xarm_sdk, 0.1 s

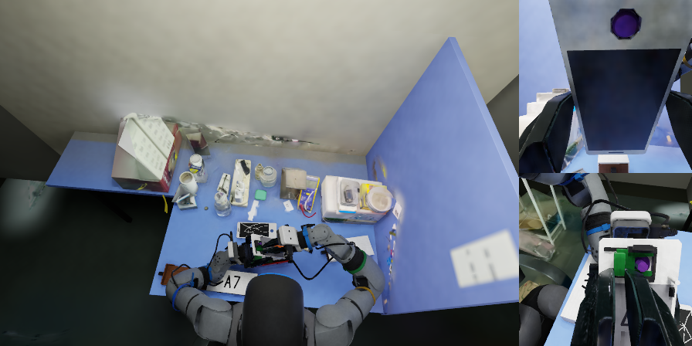R 195 27 252, -20 91 -37, 98 22 -1, 7. L 212 24 201, 19 -83 52, -98 -22 1, 64. Camera 6 42 1026, 50 2 -87, 8 -100 2
right.set_servo_cartesian([195.3, 26.6, 251.5, -178.5, -68.3, 101.0])
right.set_gripper_position(77)
left.set_servo_cartesian([212.2, 24.0, 200.9, 0.9, -58.7, 101.8])
left.set_gripper_position(665)

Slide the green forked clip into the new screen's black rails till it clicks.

right.set_servo_cartesian([196.6, 26.4, 251.6, -180.2, -68.1, 102.2])
right.set_gripper_position(19)
left.set_servo_cartesian([211.7, 27.8, 196.5, 0.5, -60.6, 102.1])
left.set_gripper_position(546)
